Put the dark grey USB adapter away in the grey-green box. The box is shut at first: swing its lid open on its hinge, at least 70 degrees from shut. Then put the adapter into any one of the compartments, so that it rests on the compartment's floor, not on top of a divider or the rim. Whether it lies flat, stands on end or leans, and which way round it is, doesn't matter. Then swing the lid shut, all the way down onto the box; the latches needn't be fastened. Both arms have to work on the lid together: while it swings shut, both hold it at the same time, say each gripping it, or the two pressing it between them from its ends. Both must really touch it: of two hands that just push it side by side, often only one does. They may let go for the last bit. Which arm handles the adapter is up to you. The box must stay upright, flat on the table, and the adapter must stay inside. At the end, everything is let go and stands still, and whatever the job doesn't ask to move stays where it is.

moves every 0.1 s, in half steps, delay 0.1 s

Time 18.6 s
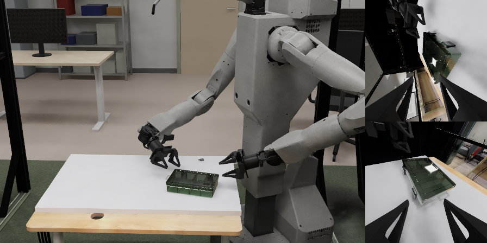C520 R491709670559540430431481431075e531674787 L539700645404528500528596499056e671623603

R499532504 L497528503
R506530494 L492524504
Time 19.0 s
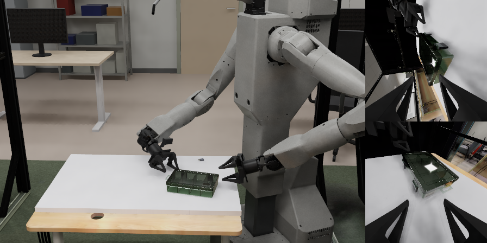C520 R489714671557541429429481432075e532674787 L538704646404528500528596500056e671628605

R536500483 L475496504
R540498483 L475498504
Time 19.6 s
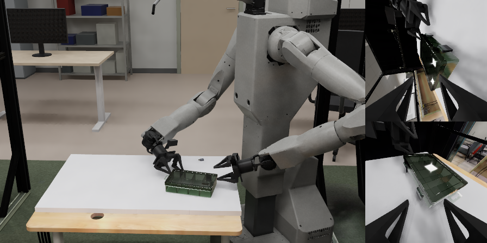C520 R495714669558541429429482432075e534675788 L534704647404527500527596500056e670632607

R504498495
R504498495
R504498495
R506498496
R503498497
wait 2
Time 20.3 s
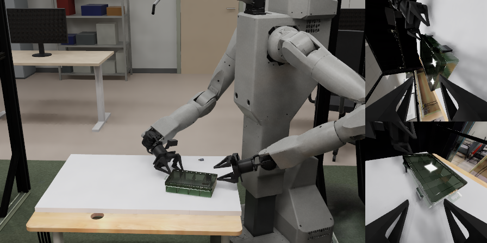C520 R495714669557541429429481432075e534675788 L534704647404527500527596500056e670632607

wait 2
R507498498 L494498500503500499500
R514494497 L489496500507500498500
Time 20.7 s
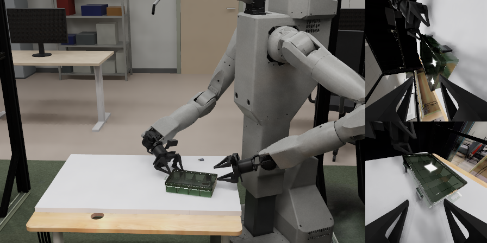C520 R494714669557541429429481432075e534675788 L534704647404527500527596500056e670632607

R512484496 L490486499517500495500
R513478500 L493478495526500492500
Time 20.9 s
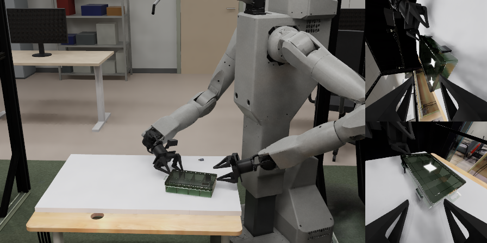C520 R494712667555542428428481433075e535675788 L534705646405531501531595509056e670631607

R511474500501496498490 L495470490531502492500
R507470498501496498490 L495462490532502494500
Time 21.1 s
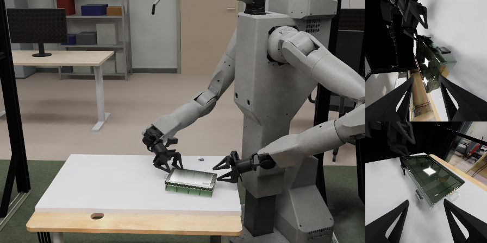C520 R494710667555541428427481434071e534675788 L534704646406534504534592518056e670629605

R503468492501496498484 L494462487532502494500
R502466488501494498489 L492462487532502493500
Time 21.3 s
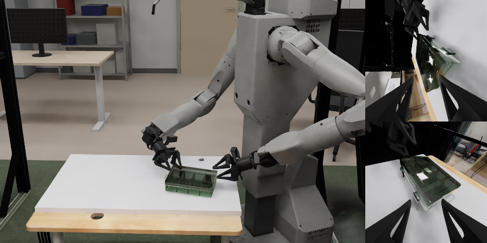C520 R493707666555542428427482434057e533675788 L533700644408537510538587532056e669623601

R500464481500494500483 L493464485534502493500
R501460475498496499489 L492464482534502493500
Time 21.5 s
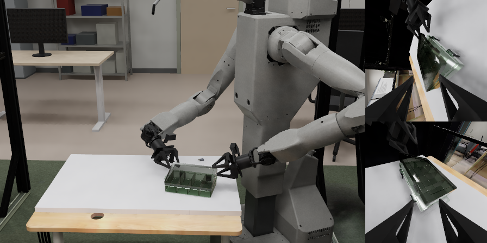C520 R492705665555542428428482434049e532674787 L533698643409538513540582540056e668620599

R501462473498496499485 L492468480532502493500
R501466473499496497490 L492470480530502494500
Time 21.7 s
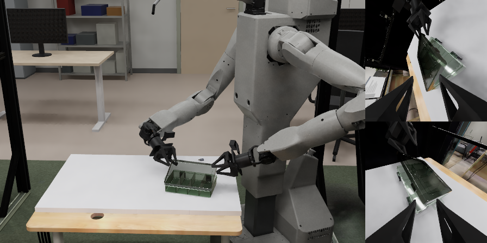C520 R490701663555542428427481434039e531673785 L532696641410539518543575550056e666615596

R492470474498494499494 L506476483520500499500
R483470475496494501500 L519480483511496504500
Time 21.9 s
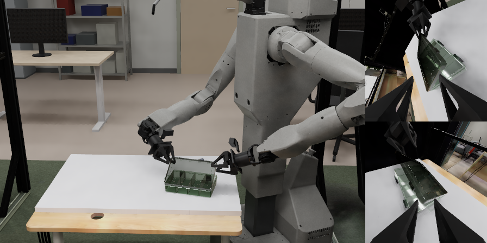C520 R489697659556541428428481433034e529672781 L532692637409537520541571557056e664609593

R489470477496496501508 L526492499501500503510
R495470479496500501508 L534514517494506494510
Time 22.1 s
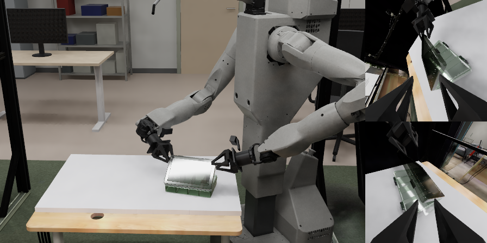C520 R489694657557540428430479432038e528671779 L533691637409536521541572557061e662604591

R495472483497500501507 L515510522497504497506
R492474482 L497502527
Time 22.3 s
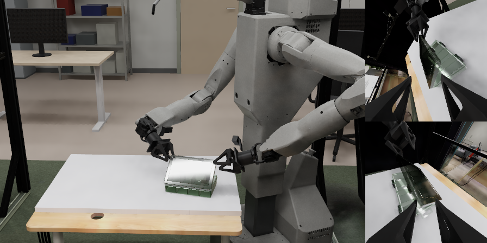C520 R489693655557540428430479432041e527670778 L535692639410538521543572555064e663605592

R489476483 L480492520512494502500e515542518
R491476484 L468480512518490504500e512544519
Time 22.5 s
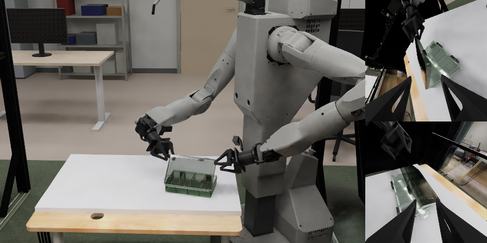C520 R488691653557539428430478432042e527670776 L535693641410538521543569558064e664608593

R487486495 L464470494524484509491
R484494503 L468466482530478511491
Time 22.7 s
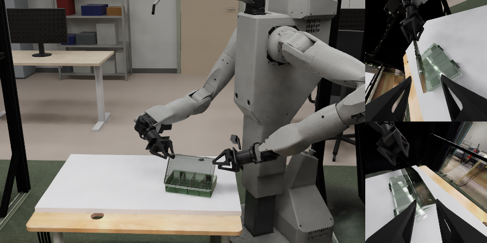C520 R488689652557539428430478432042e526669775 L530689641407533519536564568058e666612595

R470502523 L481474470537476503481
R460508541 L490478462544480495486
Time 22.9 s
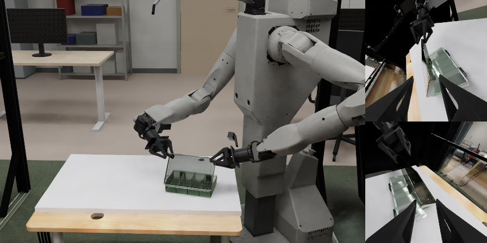C520 R487689653558539429430478432042e525669775 L528687639406529515530556578049e666613596

R468514567507486511489 L494482457546484489482e475444470
R480520591517472525489 L496492458546486485489
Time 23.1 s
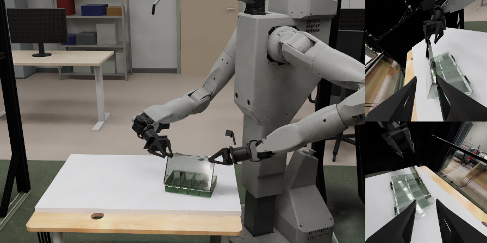C520 R486689657561540431434477428038e524668777 L527683634405529514525539588036e664609594

R514528609521464535494e457474584 L494498457546488485487
R552534614523458538500e465476604 L492500452547486483492e445424463
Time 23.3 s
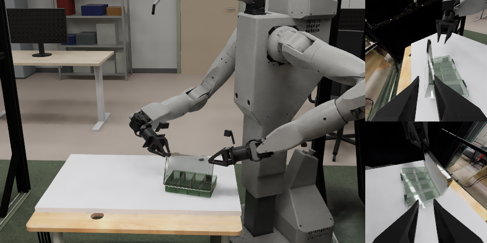C520 R486693666562552442445476420031e520666783 L526682630406531515522522595027e661604591

R579542624524452539500 L496508458540488483492e443424465
R577546628526452541500 L492504463538492482500e445430470
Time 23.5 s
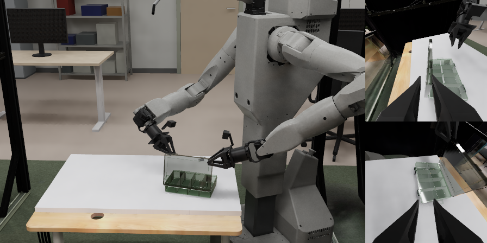C520 R495696677564565458464477409031e518664792 L527685627408535515520509598021e657599588

R573544624523456538500e476466604 L484492462537490486500e459446479
R576542619523456536500e469456597 L479486457524490492500e469458485
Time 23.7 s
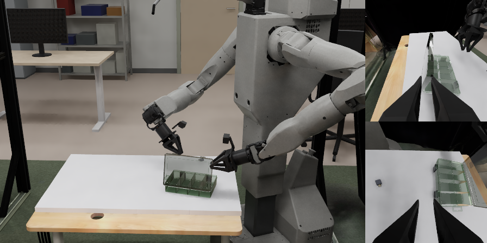C520 R505701688560576474483481403031e517662801 L526685625409538517515492598020e654594586

R572540626524454540500 L488490479505500498500
R562532622521454542500 L504504499
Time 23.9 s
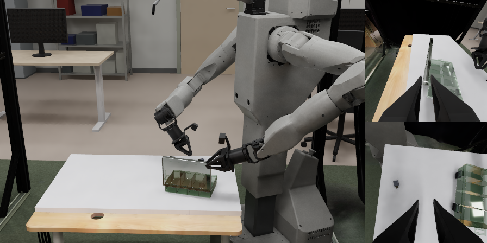C520 R515707703549587495507490401031e515659811 L523682620409537517515492599020e651590585

R549524594517464529500e475458557 L511512506
R543522571514474520500e469454540 L504506506
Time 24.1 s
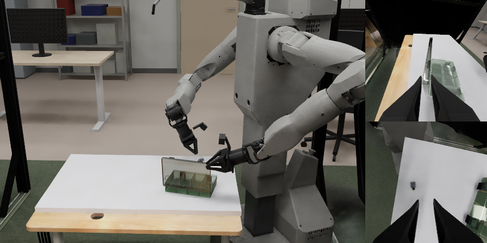C520 R523711712541591507521498402031e513656815 L524683620409538517515491599020e651590585

R510506538508488513500 L502502505
R479490512501500509500 L503502503
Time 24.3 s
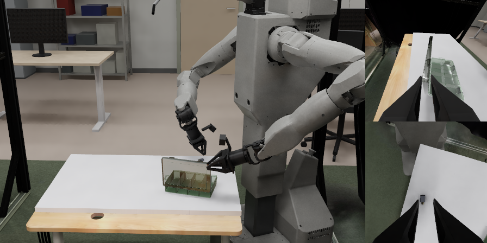C520 R525711714538592510525500403031e511653817 L524684621409539517515491598020e651590585

R480490501
R492500506
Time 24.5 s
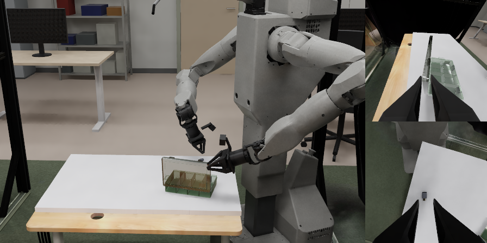C520 R523709713537593509524500403031e511653817 L524684621409539517515491598020e651590585

R495502507
R495502507
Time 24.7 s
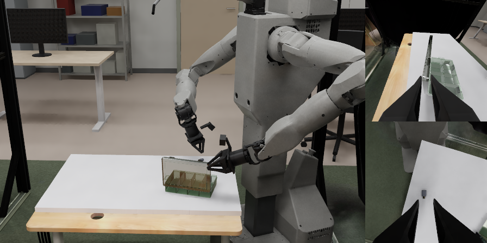C520 R523709714537593509524500403031e511653817 L524684621409539517515491598020e651590585

R496502505
hold
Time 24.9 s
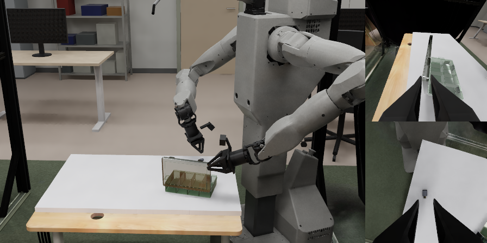C520 R522710714537593509523500403031e511653817 L524684621410539517515491598020e651590585

hold
hold
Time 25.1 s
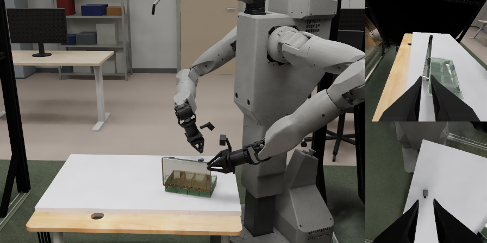C520 R522710714536593509523500403031e511653817 L524684621409539517515491598020e651590585

R507516505
R512530508
R515534512e488484509
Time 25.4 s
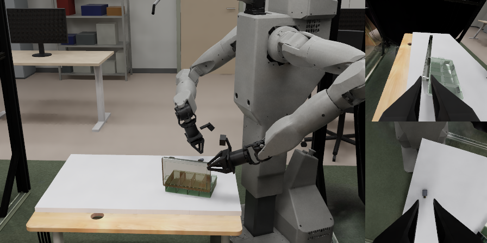C520 R523712714536593508523500403031e511653818 L524684621409539517515491598020e651590585

R511528510e479476505
R492514504
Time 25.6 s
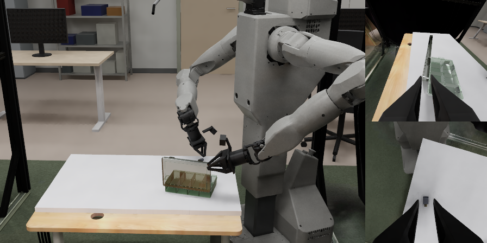C520 R527717717538592510524501403031e510651818 L524684621409539517515491598020e651590585

R479504493
R491508497
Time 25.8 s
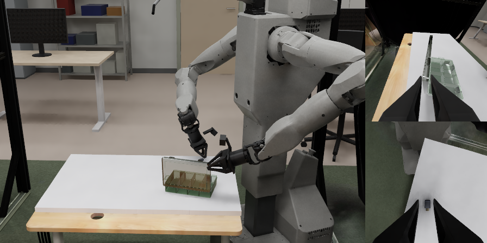C520 R524717716537593509523501403031e509651818 L524684621409539517515491598020e651590585

R501510498e482482496
R503512497e479478494
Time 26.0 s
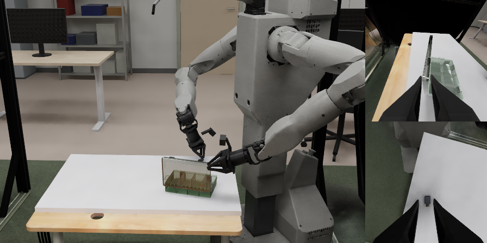C520 R525719716537593509523500403031e509650818 L524684621409539517515491598020e651590585

R494508498
R486502493
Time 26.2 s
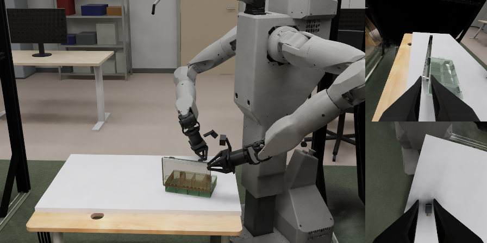C520 R526721717537592510523501403031e507648818 L524684621409539517515491598020e651590585

R495504496
R499500496
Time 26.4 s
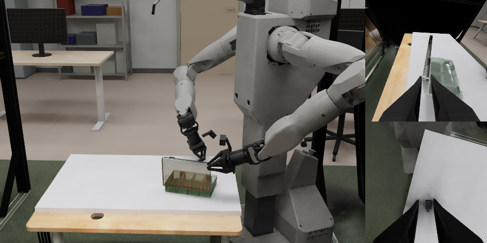C520 R525721717537592510523501403031e507648818 L524684621409539517515491598020e651590585

R498498495
R497500497
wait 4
R496498494
R493496489
